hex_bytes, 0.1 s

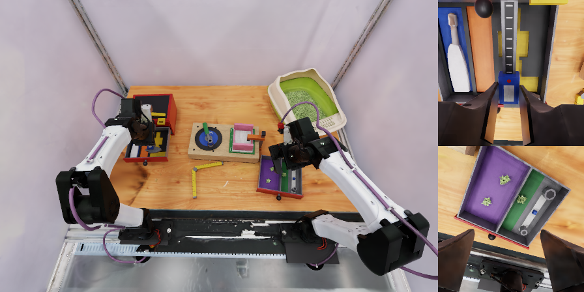R 244 717 331, -11 92 39, 96 0 29, 86. L -300 734 447, -1 88 48, 100 -1 2, 26. Camera 854, -1 86 50, 100 2 0

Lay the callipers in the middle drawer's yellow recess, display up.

8008008008008008000177E781384B8077D0809FF2
